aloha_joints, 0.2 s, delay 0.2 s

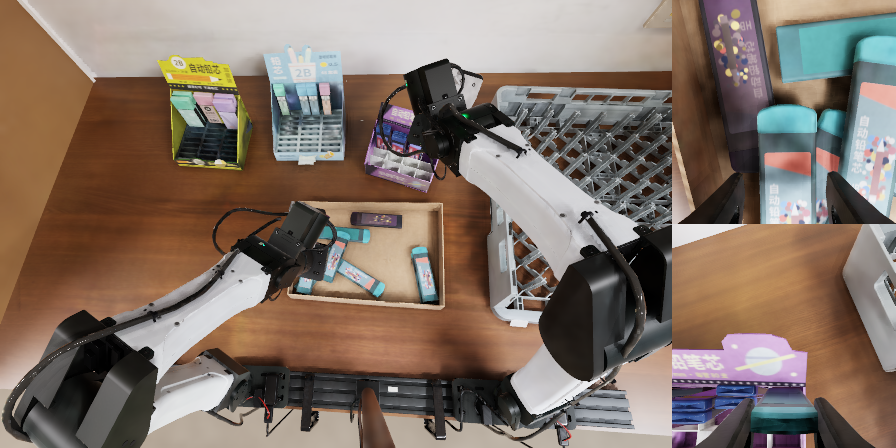R joints 24 107 87 -35 26 36, 465 -124 179, 65 -19 -74, -34 -94 -6, 30. L joints -31 81 36 -26 -7 -18, 251 129 42, 35 -7 -93, -18 -98 1, 38. Camera 40 10 750, 37 9 -93, 5 -100 -7
[-0.535, 1.406, 0.636, -0.451, -0.114, -0.314, 0.41, 0.417, 1.870, 1.523, -0.618, 0.456, 0.632, 0.32]

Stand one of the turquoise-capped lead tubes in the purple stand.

[-0.536, 1.406, 0.642, -0.450, -0.116, -0.315, 0.39, 0.416, 1.905, 1.531, -0.618, 0.448, 0.626, 0.21]
